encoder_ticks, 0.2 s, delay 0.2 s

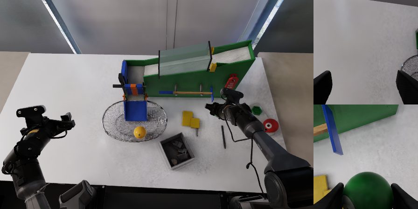R joints 14 93 -55 -9 30 35, 370 -241 120, 45 -2 -89, -26 -96 -11, 56. L joints 36 49 -41 -30 44 36, 243 391 266, 75 17 -64, 22 -97 0, 81. Camera 3 0 875, 46 5 -89, 6 -100 -2
2207,3100,1426,1947,2395,2446,56,2461,2608,1581,1707,2546,2457,81

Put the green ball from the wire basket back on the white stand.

2096,3133,1410,2013,2383,2293,45,2461,2608,1581,1707,2546,2457,81
